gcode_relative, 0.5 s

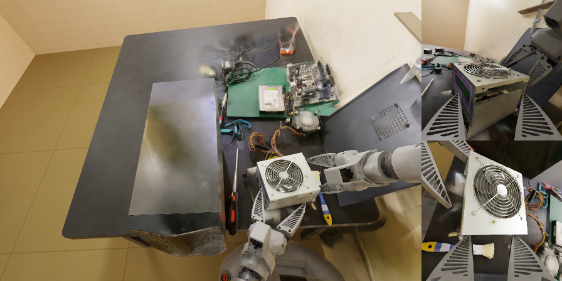R 581 -42 88, 30 38 -88, 88 25 41, 82. L 502 59 73, 89 -40 -22, -35 -91 22, 120. Camera 258 188 768, 54 14 -83, 10 -99 -10

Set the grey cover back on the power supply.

T1 G91 G1 X6.5 Y1.6 Z-7.4 A-0.1 B0.3 C0.0 S81.3
T2 G91 G1 X6.0 Y1.2 Z-6.7 A0.0 B0.0 C0.0 S119.9
